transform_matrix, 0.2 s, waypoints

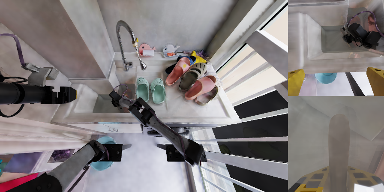R 391 277 -191, 29 46 -84, 58 -78 -23, 20. L 232 357 249, 49 -1 -87, -1 -100 1, 94. Camera 53 -1 556, 49 0 -87, 0 -100 0
right matrix: 0.762 0.577 0.294 0.391 0.416 -0.784 0.460 0.277 0.496 -0.228 -0.838 -0.191; gripper: 0.020
left matrix: 0.870 -0.009 0.493 0.232 -0.004 -1.000 -0.011 0.357 0.493 0.008 -0.870 0.249; gripper: 0.094

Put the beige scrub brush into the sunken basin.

right matrix: 0.738 0.612 0.284 0.391 0.418 -0.746 0.519 0.287 0.529 -0.264 -0.806 -0.206; gripper: 0.000
left matrix: 0.872 -0.002 0.489 0.232 0.001 -1.000 -0.006 0.356 0.489 0.006 -0.872 0.249
